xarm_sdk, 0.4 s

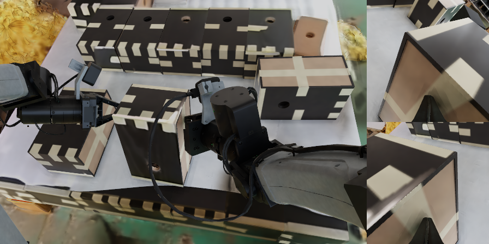R 386 121 185, 56 70 -45, 63 -71 -32, 0. L 392 276 188, 45 -78 -44, -57 -63 53, 0. Camera 59 3 659, 55 22 -81, 22 -97 -11
right.set_servo_cartesian([385.7, 121.4, 185.2, -144.5, -56.4, 10.6])
right.set_gripper_position(0)
left.set_servo_cartesian([391.6, 275.7, 188.0, 129.3, -46.7, -0.7])
left.set_gripper_position(0)

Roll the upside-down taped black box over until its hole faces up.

right.set_servo_cartesian([428.2, 159.4, 194.3, -152.4, -59.2, 31.3])
left.set_servo_cartesian([456.1, 238.7, 177.7, 150.7, -59.4, -31.1])
left.set_gripper_position(3)
